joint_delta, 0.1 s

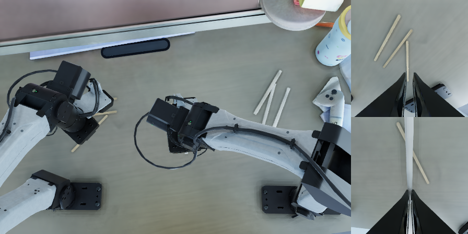R joints 64 101 66 -49 0 57, 143 -9 48, 4 10 -99, 14 -99 -9, 7. L joints -19 69 43 -62 1 22, 173 248 73, 4 -3 -100, -66 -75 -1, 16. Camera 1 -1 856, 25 2 -97, 2 -100 -2

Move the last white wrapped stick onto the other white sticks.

R454454443501497502495 L500500500500500500499
